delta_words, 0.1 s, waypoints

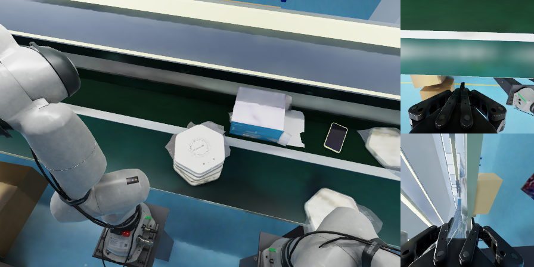R 565 987 43, -35 5 93, -1 100 -6, 50. L -718 698 574, -3 99 -17, 98 -1 -20, 0. Camera 1003, 0 86 51, 100 0 0

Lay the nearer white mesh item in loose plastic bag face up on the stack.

R left 2 down 3 near 4 tipaway 3 ccw 1 tipright 1 open 1 L right 0 tipaway 0
